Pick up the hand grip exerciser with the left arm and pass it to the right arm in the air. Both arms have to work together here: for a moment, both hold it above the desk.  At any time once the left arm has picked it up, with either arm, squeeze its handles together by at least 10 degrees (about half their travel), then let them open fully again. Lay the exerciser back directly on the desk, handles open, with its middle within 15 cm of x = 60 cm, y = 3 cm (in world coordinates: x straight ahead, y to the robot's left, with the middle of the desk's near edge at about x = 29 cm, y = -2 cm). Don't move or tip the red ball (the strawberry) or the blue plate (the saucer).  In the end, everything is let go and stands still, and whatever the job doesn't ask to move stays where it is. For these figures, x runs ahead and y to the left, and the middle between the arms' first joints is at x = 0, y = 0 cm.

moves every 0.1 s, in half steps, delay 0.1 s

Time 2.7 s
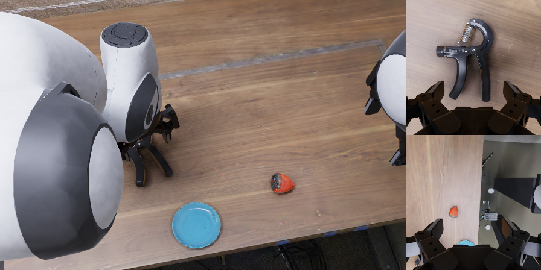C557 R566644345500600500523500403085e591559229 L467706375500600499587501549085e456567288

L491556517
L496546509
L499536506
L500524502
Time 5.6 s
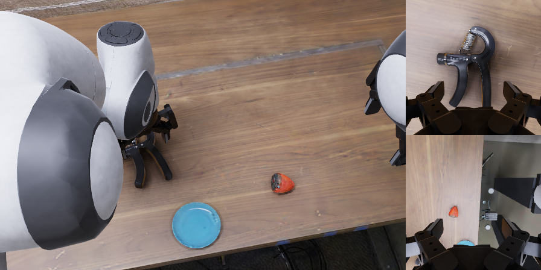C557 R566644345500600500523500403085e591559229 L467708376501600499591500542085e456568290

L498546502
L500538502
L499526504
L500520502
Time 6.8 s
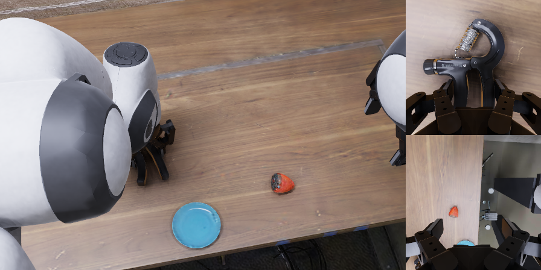C557 R566644345500600500523500403085e591559229 L466716377500600500591500542056e456572294

L501412496
L501410496
L501430496
L502452498
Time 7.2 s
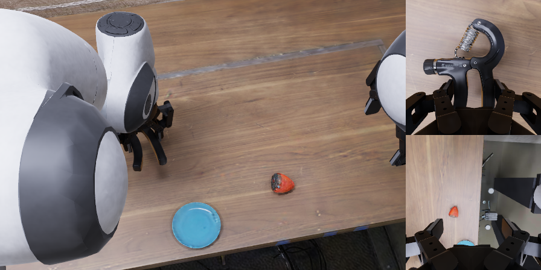C557 R566644345500600500523500403085e591559229 L466699377499600500591501542056e457565286

L502482498
L502496500
hold
hold
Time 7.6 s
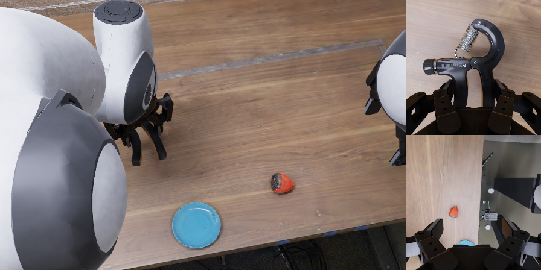C557 R566644345500600500523500403085e591559229 L466695377499600500591501542056e458563283

R484506517499498504500 L502496500500504500460
R469510533498496508500 L504496503500508500460
R441522564495494515500 L507492505500516500460
R427526582492494521500 L511488508500522500460
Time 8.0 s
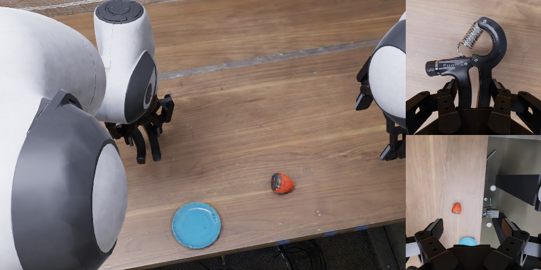C557 R561645349496600500524501403085e590557235 L467695377500600500593501538048e458563283

R417530590491492523500 L515486509500526500460
R418528588492492521500 L516486511500532500460
R416528584492492521500 L522488514500538500490
R416528584491492523500 L525488517500542500490
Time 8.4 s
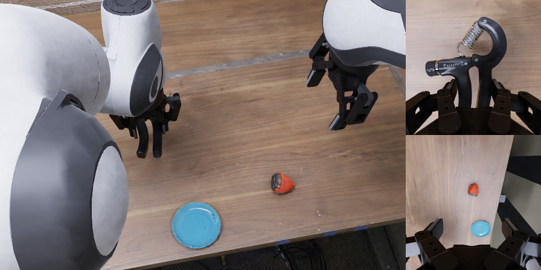C557 R545652366481598494530500404085e586551260 L470692379500600500599500517048e458563283

R418534586491492523500 L529492518500544500490
R416534584491492523500 L527492518500544500490
R413536581490492520500 L525494519500544500490
R413536579490492520500 L527496519500544500490
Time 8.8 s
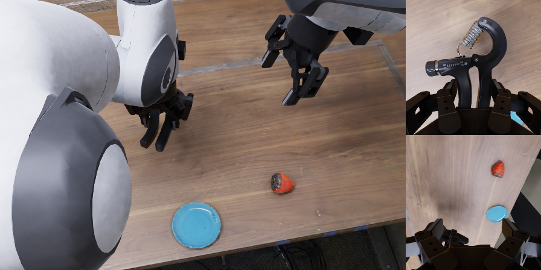C557 R528659383466593486535499406085e577554284 L476691383500600500599500484048e458564284

R412540577490490520500 L523498517500536500490
R411544570490490522500 L520500514498530500490
R413552558488492520500 L510498510500522502490
R419556551488492520500 L509498508500514502490
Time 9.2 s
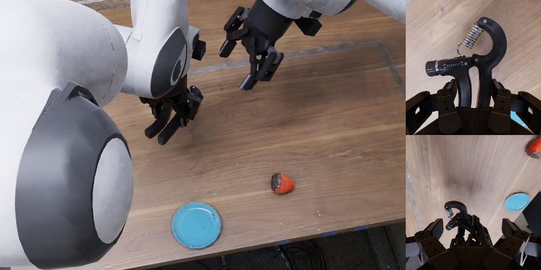C557 R509669397454586477541498409085e568564306 L481690386500600500592500460048e458566287

R440546525491494515500 L504500503500508500490
R460536508496496511500
R486512497
R494500499
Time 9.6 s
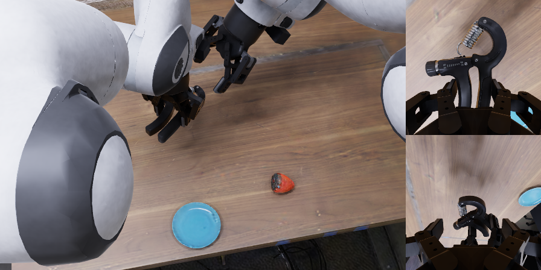C557 R498678401447580471545497411085e564573317 L481690386500600500590500456048e458566287

hold
hold
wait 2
R489524494498498502500
R480546488497496504500
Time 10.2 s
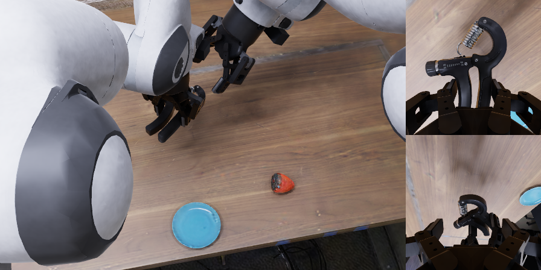C557 R498678401447580471545498411085e564574318 L482690386500600500590500456048e458566287

R469560484
R468556486
R474532487
R482524490
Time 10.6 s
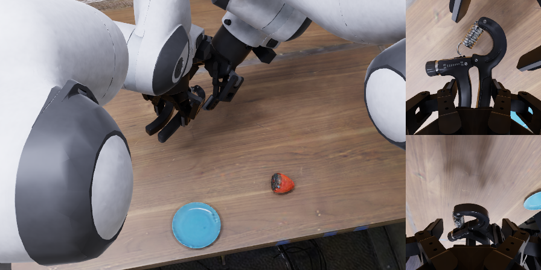C557 R492689398446579469547497412085e561577321 L482690386500600500590500456048e458566287

R494512499500498500460
R498506502500498500460
R499500504500500500460
R500500502500500500460
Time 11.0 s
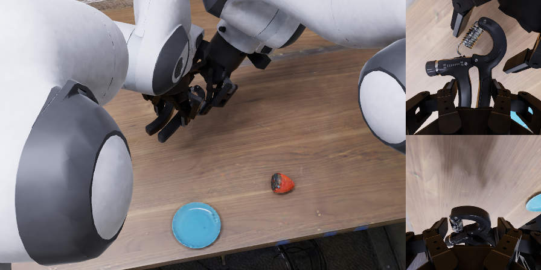C557 R491691397446579469547497412068e560578321 L482690386500600500590500456048e458566287

R500502500500500500460
R500502498500500500460
R500502498500500500460
R500502498500500500460
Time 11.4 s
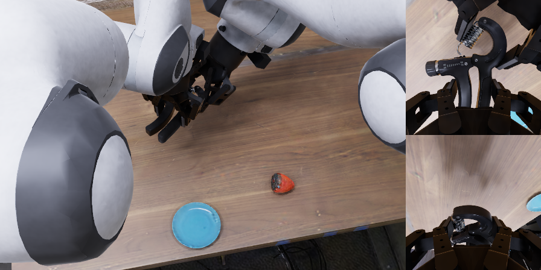C557 R491691397446579469547497412054e560578321 L482690386500600499590499456048e458566287

hold
hold
R500500500 L500500502500502500537
L498500502500504500537
L495502503500508500537
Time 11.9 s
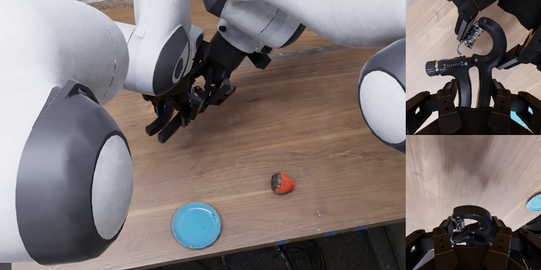C557 R491691397446578469547497412054e560578321 L481690386500600499589500455052e458566288

L497502504498510500530
R500500508 L496504497498512500521
R500494500 L496508499498512500512
R500492502 L493492497498508500500
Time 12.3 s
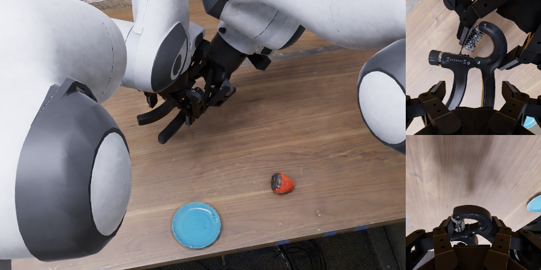C557 R491691397447579469547497412054e560578321 L481690388501600500586499449083e458567288

L495472493
R502518500 L483444470
R504538503 L469434449
R506568513505500497490 L449450425
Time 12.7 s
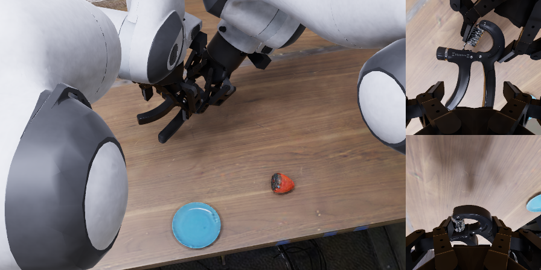C557 R491693397447579469547497412054e560579322 L478682386500600500585499448085e458564283

R508578524509500498490 L443470416
R503574525509500496490 L453492426
R504566519507500497490 L466498446
R500552512 L487504473
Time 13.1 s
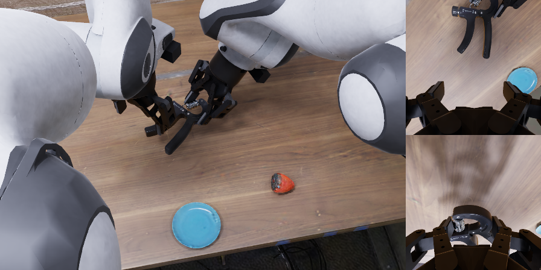C557 R493708401449581473547500412054e558586327 L468675372500600499585499448085e459556269

R500544508 L496506487
R499530506 L501506496
R499522506 L501504496
R498510502 L501504496
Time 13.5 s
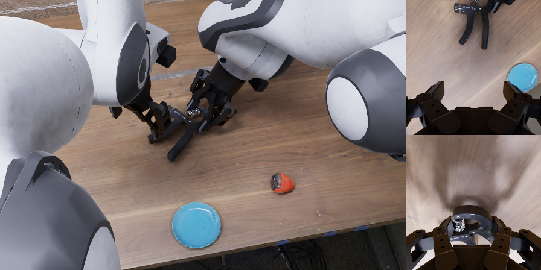C557 R494716402449582473547500412054e557592330 L466675370501600499585499448085e460555266

R496504501 L501504496
R496498501
R498498502
hold
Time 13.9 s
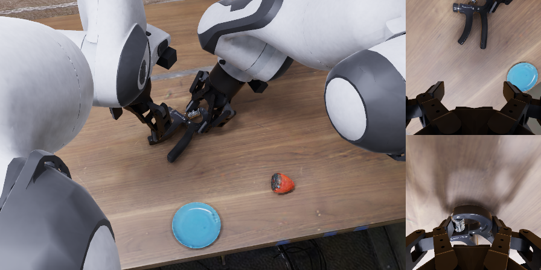C557 R493717402449582473547501412054e557592330 L467676370501600499585499447085e459555267

hold
R500500500500500500531
R500500498500500500531
R502500498500500500531
R502500498500500500524
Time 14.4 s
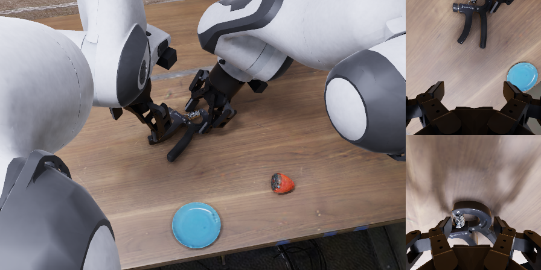C557 R493717402449582473547501412066e557592330 L467676370501600499585499447085e459555267

R507490503500500500515
R513478507500500500506
R524456511
R535442511
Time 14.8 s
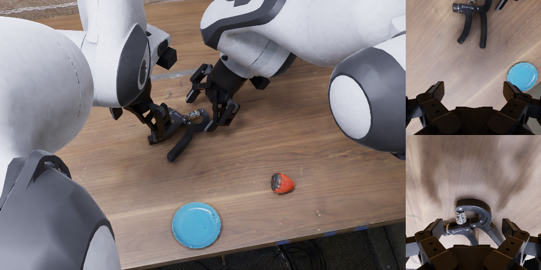C557 R495714403448582474547501412085e558590330 L467676370501600499585499447085e459555267

R536428513
R534422513
R525440509
R518460503
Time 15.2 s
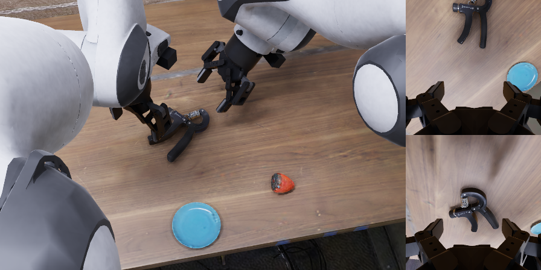C557 R501699407448582474547501412085e562584326 L467676370501600499585499447085e459555267

R508490500
R504500499
R502504498
R502504498
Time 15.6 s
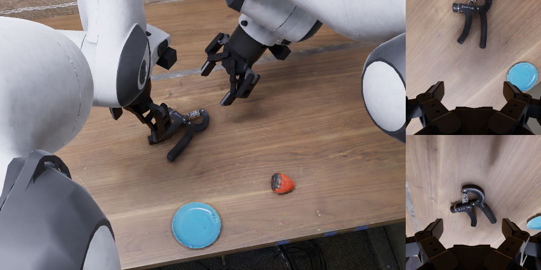C557 R503695407449582474547501412085e563581325 L467676370501600499585499447085e459555267

hold
hold
hold
hold
hold
